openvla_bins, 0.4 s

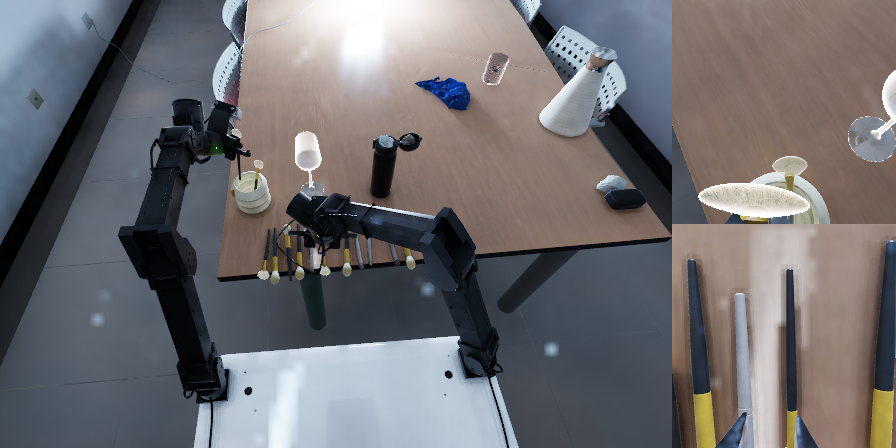R -39 45 953, -8 22 97, 100 6 7, 22. L -263 -210 938, 32 -19 93, 90 38 -23, 7. Camera 881, -2 -57 -82

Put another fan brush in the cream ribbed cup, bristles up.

128 131 131 132 132 119 66 128 123 136 119 124 121 0
